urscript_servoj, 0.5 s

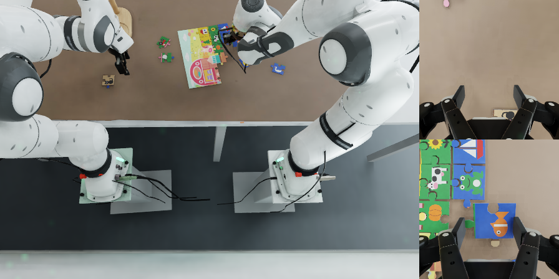R joints 21 5 3 -138 -28 161 39, 522 -161 42, 38 3 -92, 20 -98 5, 61. L joints -3 -17 -15 -153 -8 137 77, 389 311 41, -1 -2 -100, -100 -9 1, 79. Camera -250 -27 913, 33 -1 -94, 0 -100 1
servoj([0.3653, 0.0801, 0.0555, -2.4049, -0.4947, 2.8120, 0.6754]) # right
rq_move(77) # right
servoj([-0.0510, -0.2984, -0.2599, -2.6738, -0.1359, 2.3931, 1.3424]) # left
rq_move(24) # left

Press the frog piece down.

rq_move(106) # right
servoj([-0.0070, -0.4660, -0.1702, -2.8200, -0.1121, 2.3729, 1.4964]) # left
rq_move(25) # left
